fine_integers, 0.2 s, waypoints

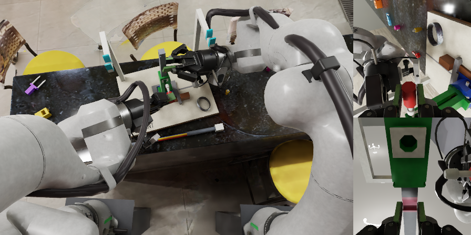R 483 62 229, -31 91 28, -95 -32 0, 19. L 391 50 174, 52 -73 -45, -13 45 -88, 18. Camera 75 5 917, 32 2 -95, 4 -100 -1
48252,6207,22943,-11983,8576,15929,1882,39055,5008,17450,-5400,23167,-13583,1796

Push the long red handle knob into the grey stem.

48279,6217,22947,-11987,8584,15919,11,40558,5485,16466,-5457,23464,-13268,4
